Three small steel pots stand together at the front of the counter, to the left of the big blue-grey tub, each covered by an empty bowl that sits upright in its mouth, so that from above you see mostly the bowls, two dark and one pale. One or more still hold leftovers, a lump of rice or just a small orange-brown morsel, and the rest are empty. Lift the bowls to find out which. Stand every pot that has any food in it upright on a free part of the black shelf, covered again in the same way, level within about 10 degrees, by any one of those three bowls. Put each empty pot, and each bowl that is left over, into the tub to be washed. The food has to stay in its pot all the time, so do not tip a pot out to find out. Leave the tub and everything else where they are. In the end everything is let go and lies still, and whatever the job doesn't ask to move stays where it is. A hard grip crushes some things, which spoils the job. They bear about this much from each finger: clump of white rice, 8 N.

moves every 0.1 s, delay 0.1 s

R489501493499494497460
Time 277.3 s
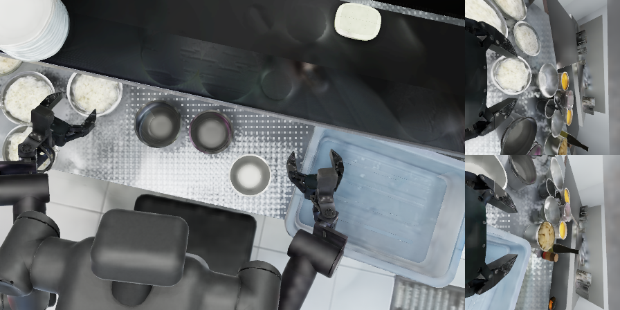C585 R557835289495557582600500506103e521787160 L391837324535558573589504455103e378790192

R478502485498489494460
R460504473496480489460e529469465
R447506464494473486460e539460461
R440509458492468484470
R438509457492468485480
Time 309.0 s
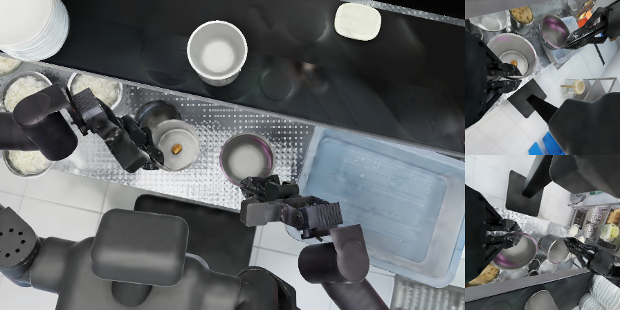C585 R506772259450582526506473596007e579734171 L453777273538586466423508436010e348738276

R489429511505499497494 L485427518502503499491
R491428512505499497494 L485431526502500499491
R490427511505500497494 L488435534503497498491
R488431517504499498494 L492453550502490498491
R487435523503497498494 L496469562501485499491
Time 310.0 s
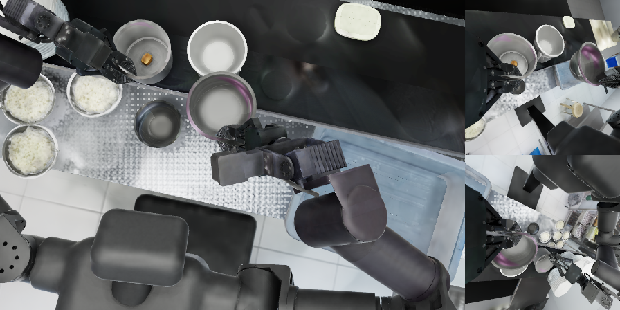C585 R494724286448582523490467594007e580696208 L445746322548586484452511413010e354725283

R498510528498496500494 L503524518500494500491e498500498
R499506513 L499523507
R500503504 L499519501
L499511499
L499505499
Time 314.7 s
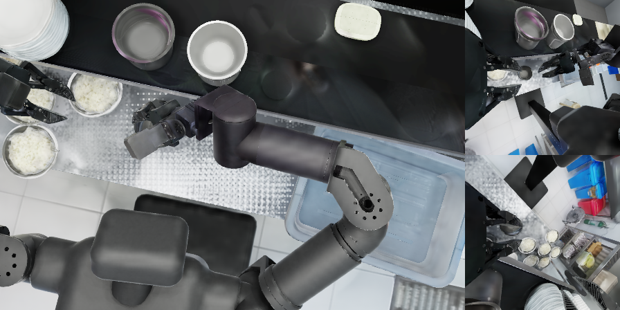C585 R445774291443582505459466585035e557699253 L414740298549586486457510410035e330720251

R500578486497502499500
R499578487497503499500
R500578487497506499500
R500578489498509499500
R500573489497514499500
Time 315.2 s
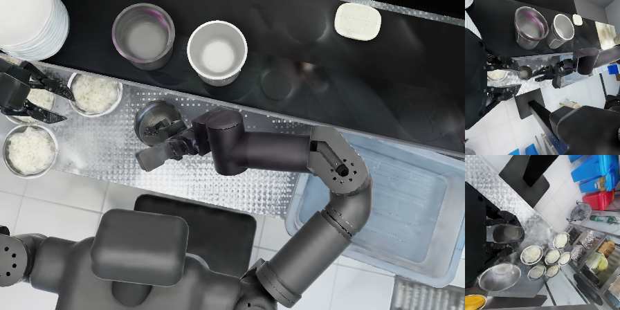C585 R444815288443582510468466588035e553719261 L414740298549586486457510410035e330720251

R500569490497519499500
R499550491498517499500
R499535490497513500500
R497515496499507500500
R499506497
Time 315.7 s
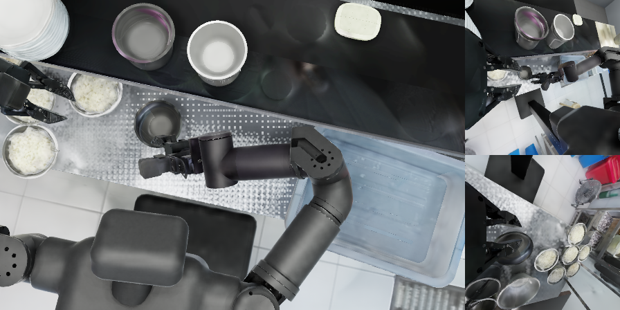C585 R445837286448583522492469595035e549736263 L414740298549586486457510410035e330720251

R498500499
hold
hold
R499509503
R499518506
R500523507
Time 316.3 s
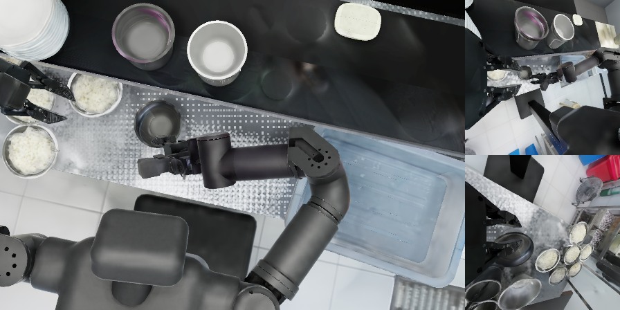C585 R444840288448582523492468594035e548739263 L414740298549586486457510410035e330720251

R501524506
R500519505
R501515503
R500508501
R501504500
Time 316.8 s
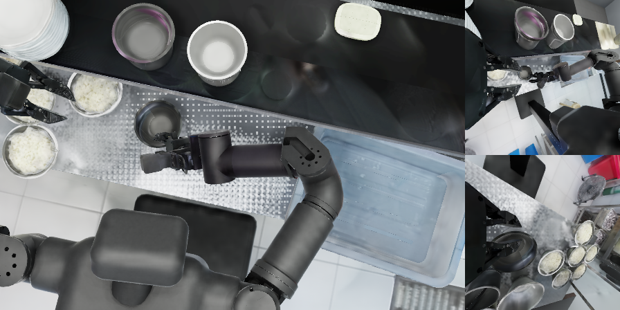C585 R444847290448582523492468595035e546743263 L414740298549586486457510410035e330720251

hold
hold
R500501499500499500465
R500500499500500500465
R500500500500500500475
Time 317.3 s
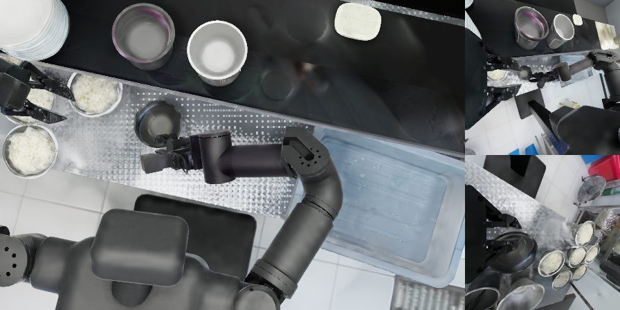C585 R444848290448583523491469595017e545744263 L414740298549586486457510410035e330720251

R500499500500500500492
R500499500500500500492
R500499500500500500492
R500487500
R500475500
R502460502
R506454501
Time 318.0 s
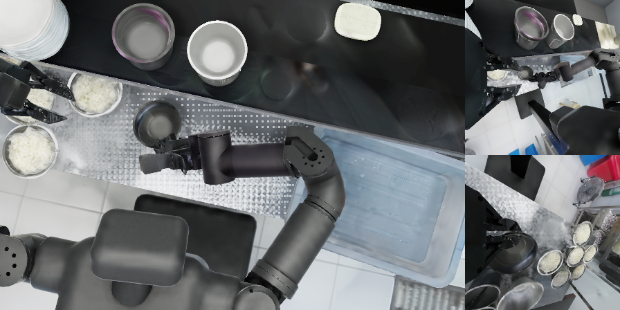C585 R444842289449583522491470595008e548740262 L414740298549586486457510410035e330720251

R520463494
R533476487
R550488478
R556491473
R561493471
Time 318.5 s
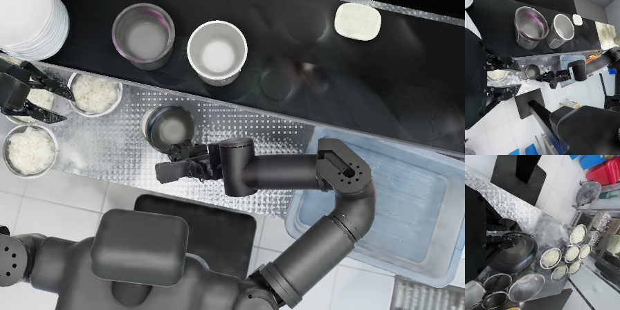C585 R462828280448583522490468594008e565729249 L414740298549586486457510410035e330720251

R560493470
R555493473
R550494475
R536495483
R525496489
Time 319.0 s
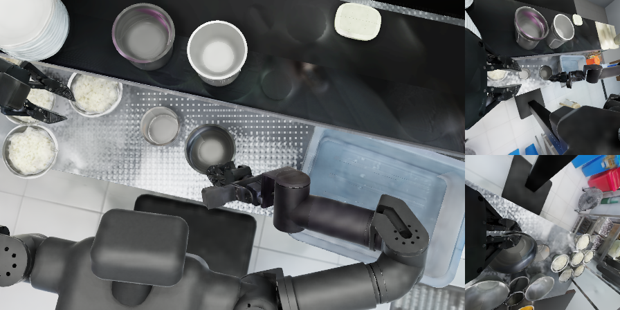C585 R488826267449583522490469595008e582724221 L414740298549586486457510410035e330720251

R511496496
R503498499
R499498500
hold
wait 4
R513499496500504500492
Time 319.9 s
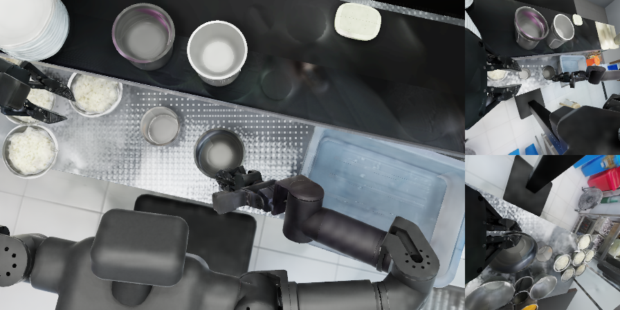C585 R491825266448583522491469595008e584725208 L414740298549586486457510410035e330720251

R527499491500508500492
R548498485499516501492
R561496481500521501492
R570496481501525502492e443535369
R576498479500526501492e441511404
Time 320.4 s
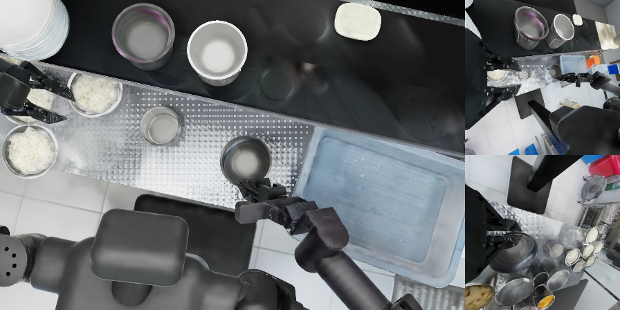C585 R510824259454582532509468594008e578737171 L414740298549586486457510410035e330720251

R579503482499525500492
R576504485499523500492
R577506488499522499492
R577507490499522499492
R577509494500521499492
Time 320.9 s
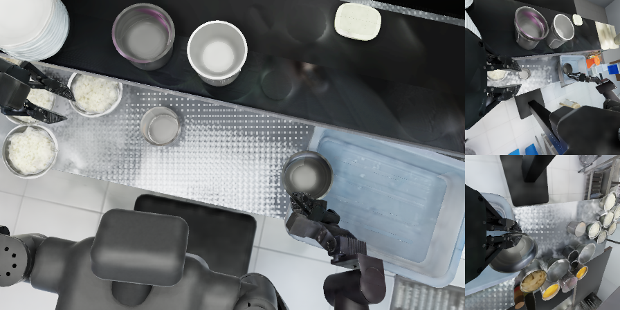C585 R551825251471582549550470581008e558740143 L414740298549586486457510410035e330720251

R576509498500521499492
R576511503500521499492e500519506
R576512506500521499492e504521511
R572517508501520500492
R569522509501518500492
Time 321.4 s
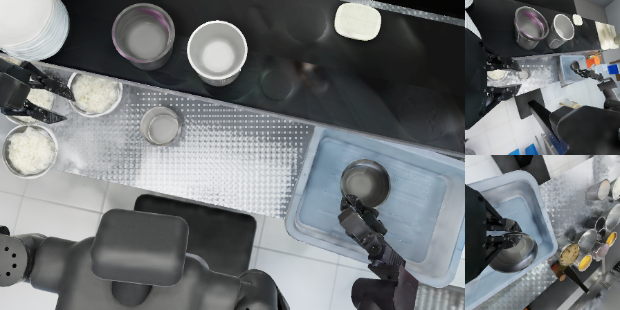C585 R589832252491582556575469558008e557748145 L414740298549586486457510410035e330720251

R554539506500514500492
R540551505500511499492
R518553503499505500492
R507547502
R502532502
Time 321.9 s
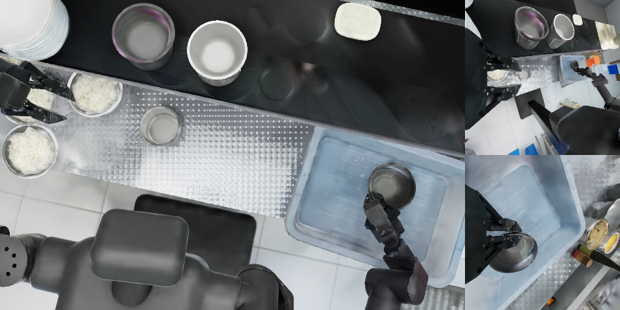C585 R605852254500582557583469546008e562756155 L414740298549586486457510410035e330720251

R502521501
R502508502
R502503501
R502500501
hold
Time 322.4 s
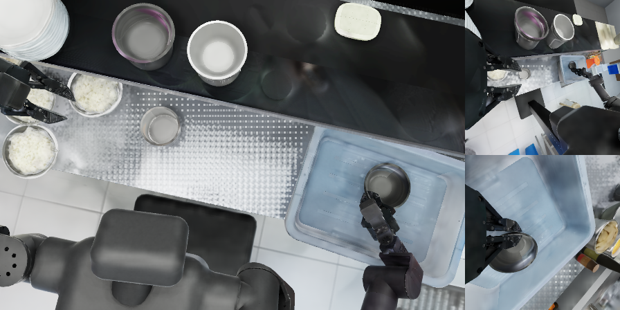C585 R605860254500583557583469546008e563760159 L414740298549586486457510410035e330720251

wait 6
R500499499500501500528
R500499499500501500528
R497485499500500501523
R496472497500500501509
R489453498
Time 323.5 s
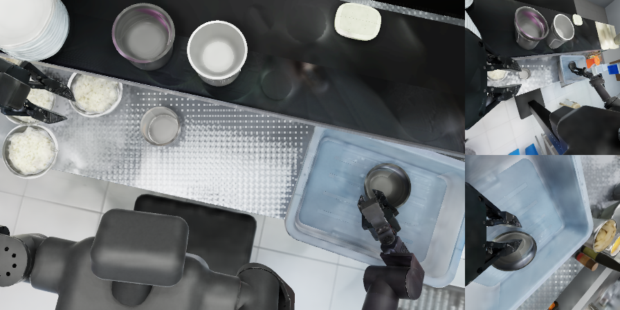C585 R605856254500583556583469546034e563758157 L414740298549586486457510410035e330720251

R482442496500498500500
R464450501499494500500
R452466505498492500500
R437486511498489501500
R431499514498487501500
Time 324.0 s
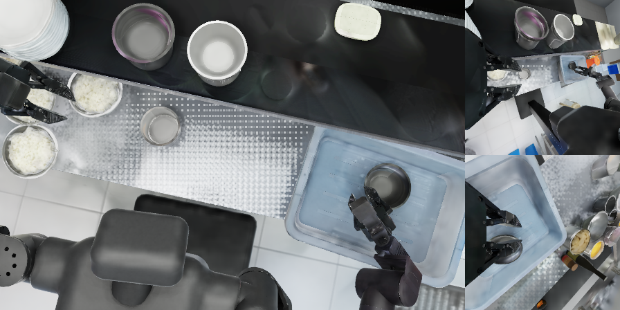C585 R589835256495583555579470553035e560749148 L414740298549586486457510410035e330720251

R425506515497486502500
R425506515497485502500e510504512
R425506516498485502500e513506518
R425505518498486503500
R425504518498485502500
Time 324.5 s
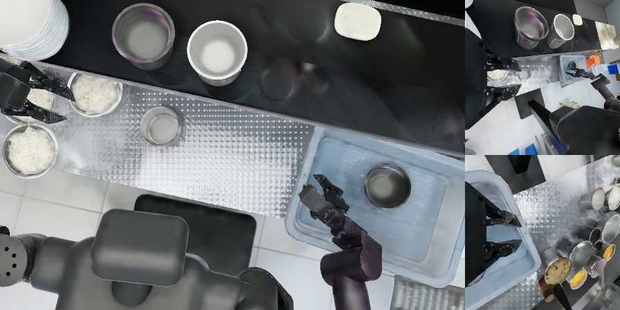C585 R550838265479586547564475573035e566750156 L414740298549586486457510410035e330720251

R425504518498485502500
R425504517498485502500
R426503518498484502500
R427502520498484502500
R426500522499485501500
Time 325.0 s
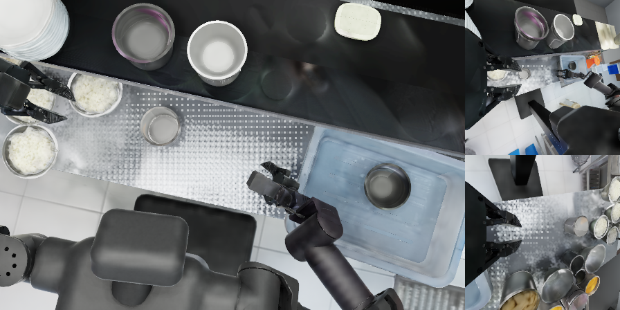C585 R515842272466587535544482588035e573759179 L414740298549586486457510410035e330720251

R421499524500485502500
R419499523500485504500
R425502522499486503500
R425502520498486502500
R425502520498486502500
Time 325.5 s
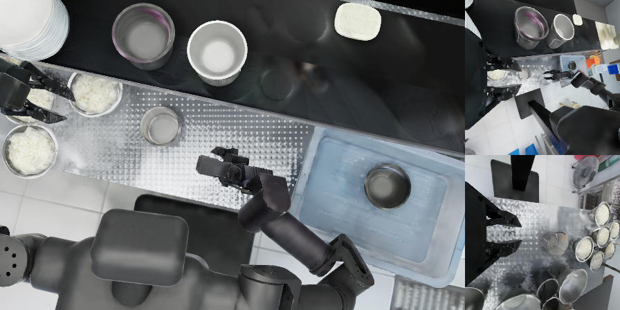C585 R482844281457587524523485596035e561778202 L414740298549586486457510410035e330720251

R425502520498486502500
R432503518499487502500
R436502517499487502500
R453502512499491501500
R466500509500494501500
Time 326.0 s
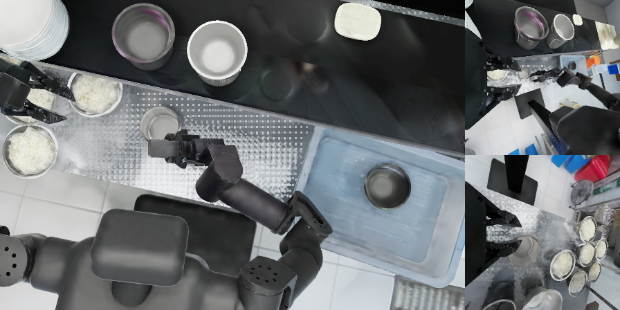C585 R446846289450586509500489599035e541787226 L414740298549586486457510410035e330720251

R484500504
R494499501
hold
R498499499
R498499499
R498499499
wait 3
R500510501
R500521502
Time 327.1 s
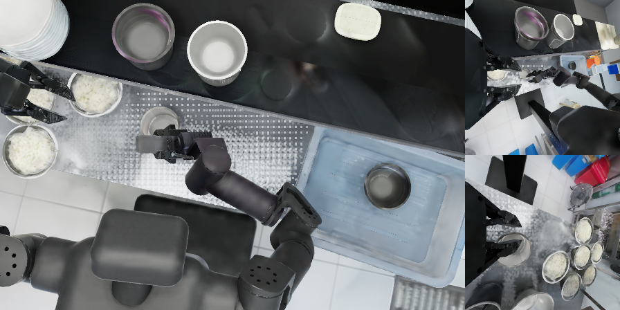C585 R442847291449586508497489599035e536788230 L414740298549586486457510410035e330720251

R502529502
R502529502
R502523501
R502516501
R500508501
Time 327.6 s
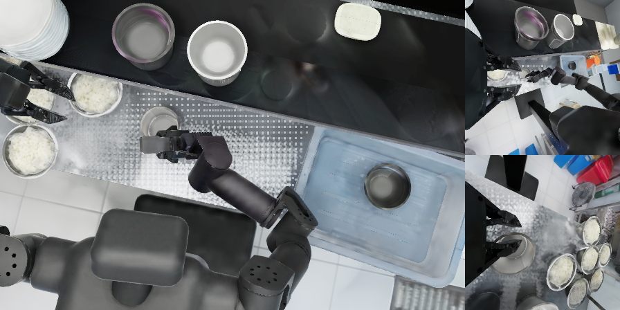C585 R442859291450586508497489599035e535789228 L414740298549586486457510410035e330720251

R500503501
hold
hold
hold
R501500500500501500465
R501500500500500500465
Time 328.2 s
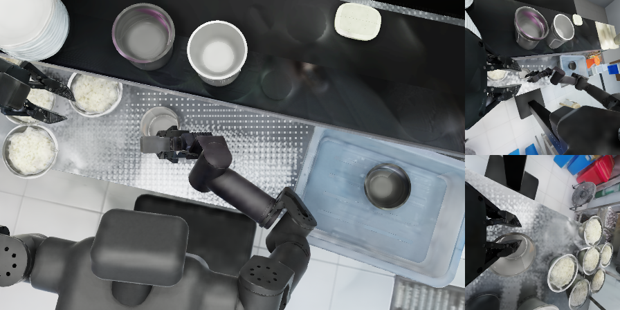C585 R442860292450586508498489599030e534789228 L414740298549586486457510410035e330720251

R500499500500500500475
R501499500500500499491
R501499500500500499491
R500499500500500500491
R500486500
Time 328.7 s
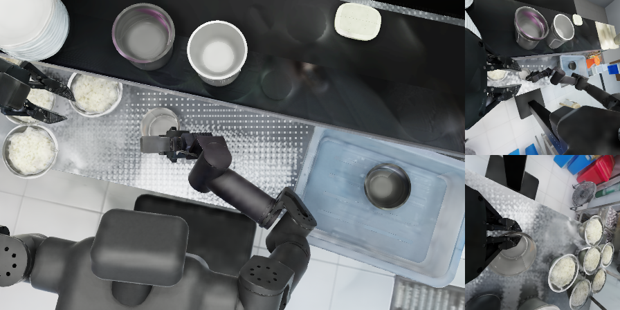C585 R443860292450586508498490599010e535789228 L414740298549586486457510410035e330720251

R500473499
R513463494501502500491
R526460485501504500491
R537457475501506500491
R540453469500506500491
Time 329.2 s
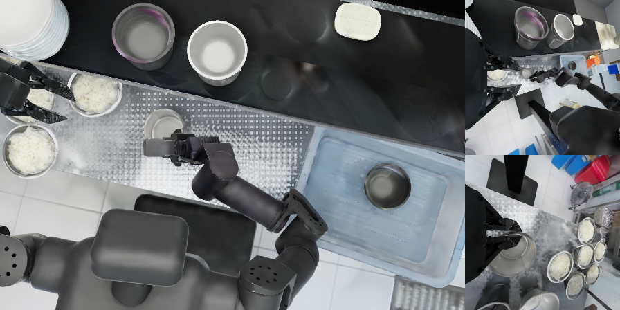C585 R451842285451586511503489599010e543786224 L414740298549586486457510410035e330720251

R539454469500506500491
R537457473501506500491
R528469479500504500491
R519478486500503500491
R510490493
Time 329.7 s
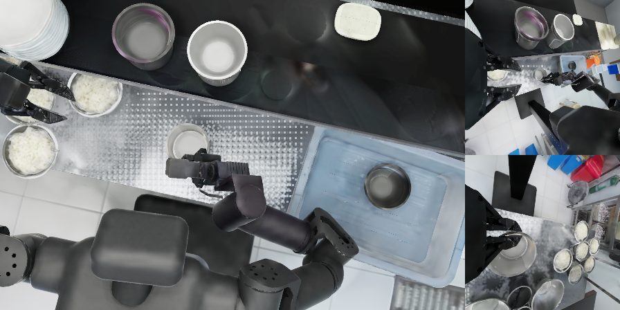C585 R467824273452586514511490599010e557781215 L414740298549586486457510410035e330720251

R504497498
hold
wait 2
R515499499500502500491
R528498497500504500491
R549497495500507500491
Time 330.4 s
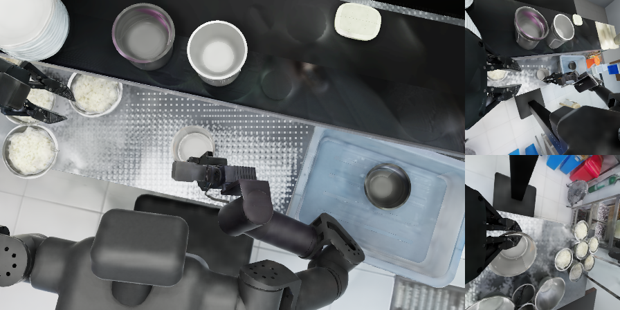C585 R473823272452586516514489598010e562777207 L414740298549586486457510410035e330720251

R562496493500508500491
R572497493500510499491
R573497492500510499491
R574497491499510498491
R576499490499511498491
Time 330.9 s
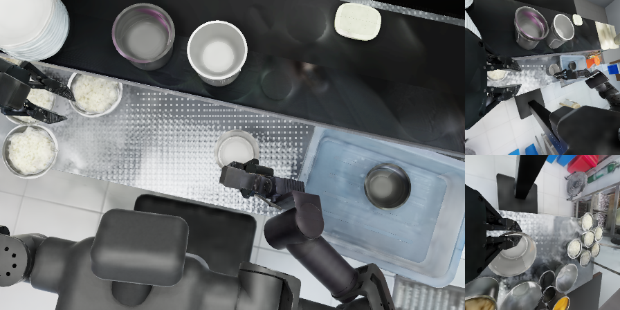C585 R505819269454586523527489596010e571764181 L414740298549586486457510410035e330720251

R575500489499511499491e487483446
R574500488498511500491
R574499490499511499491
R574497492500511499491
R573497491499511500491
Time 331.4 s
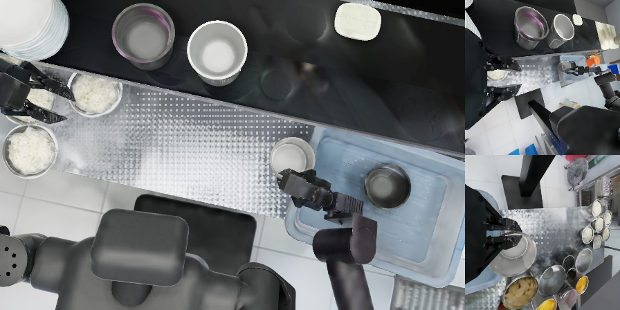C585 R541817265459586530542489590010e566757161 L414740298549586486457510410035e330720251

R573496492499511500491
R569502493500510500491
R565508494501510500491
R550527495500508500491
R535542497500505500491
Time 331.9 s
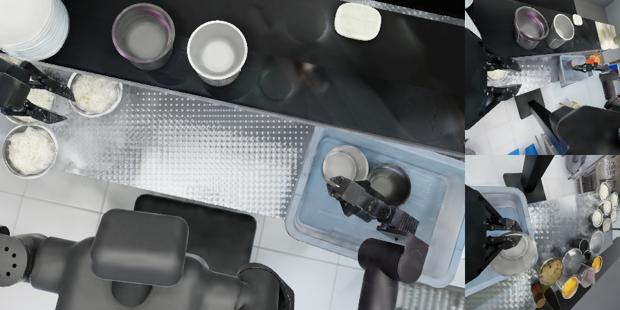C585 R573821261465586536556488582010e564758159 L414740298549586486457510410035e330720251

R516558497
R505566498
R498560498
R498550499
R499533502
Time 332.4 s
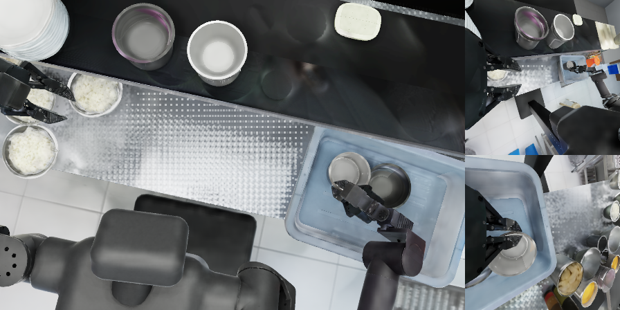C585 R577850260465586536557489581010e565762164 L414740298549586486457510410035e330720251

R500521501
R500509502
R500503501
hold
hold
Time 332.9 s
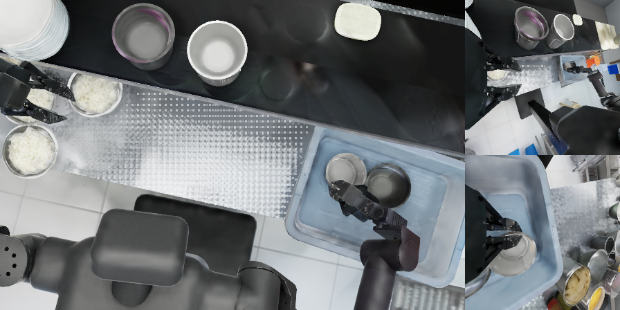C585 R577855260465586536557489581010e565765167 L414740298549586486457510410035e330720251

hold
R500500501500501500526
R500499500500501500526
R499487499500500500522
R499476497500500500509
R492457493
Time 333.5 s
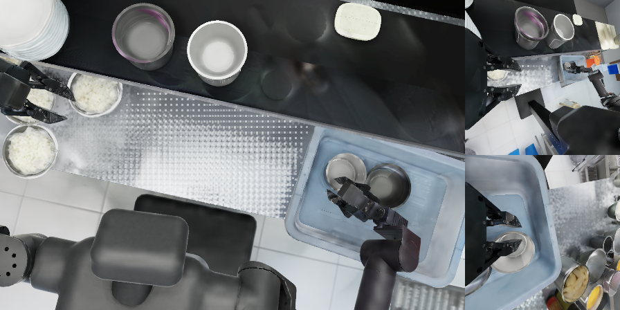C585 R577850261465586537557489581034e564763164 L414740298549586486457510410035e330720251

R486444488
R478446483
R475454480
R479468483
R486478488
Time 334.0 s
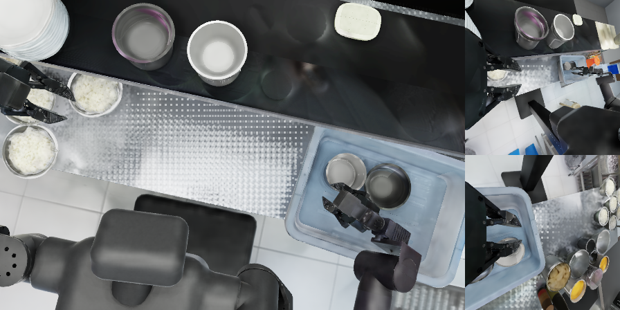C585 R568828255465586537557489581035e560757153 L414740298549586486457510410035e330720251

R493490493
R497497497
hold
hold
hold
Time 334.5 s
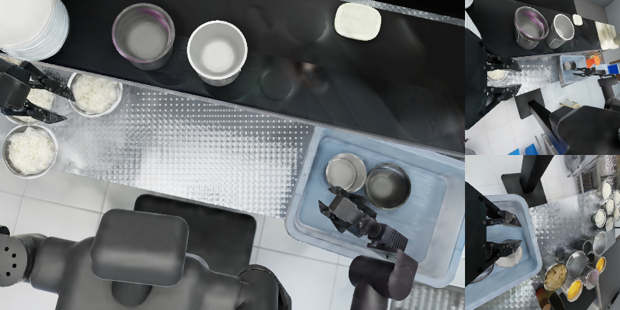C585 R565824253465586537557489581035e557756149 L414740298549586486457510410035e330720251

hold
hold
hold
hold
hold
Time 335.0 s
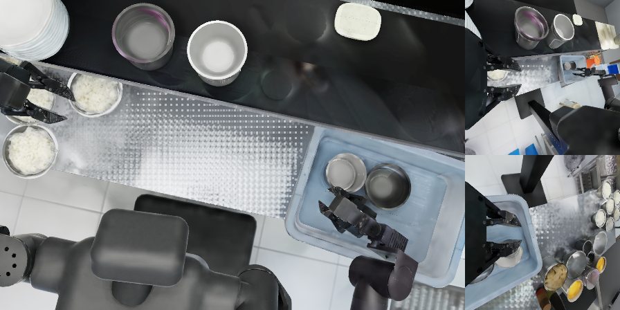C585 R565824252465586536557489581035e557756149 L414740298549586486457510410035e330720251

hold
hold
hold
hold
hold
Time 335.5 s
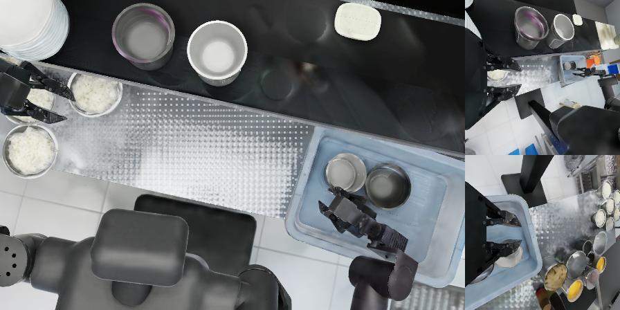C585 R565824252465586536557489581035e557756149 L414740298549586486457510410035e330720251

hold
hold
hold
hold
hold
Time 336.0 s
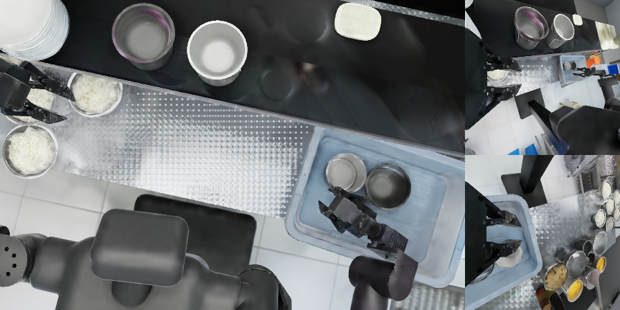C585 R565824252465586536557489581035e557756149 L414740298549586486457510410035e330720251

done
